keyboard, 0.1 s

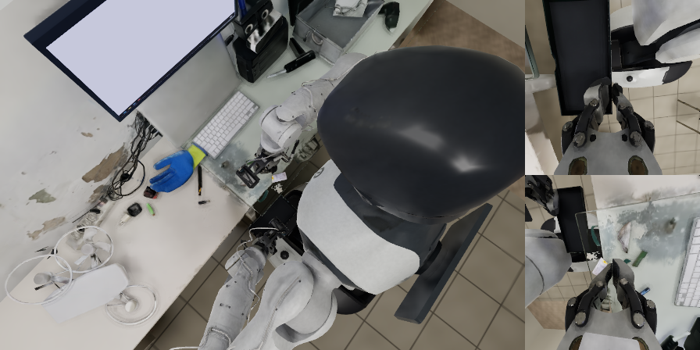R -2 864 204, -21 93 -29, -68 7 72, 0. L 39 1007 -22, 39 84 37, 70 0 -71, 2. Camera 983, 0 98 22, 100 0 0

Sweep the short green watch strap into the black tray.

R> a4 f15 s17 k1 q1 l1 L> w3 x2
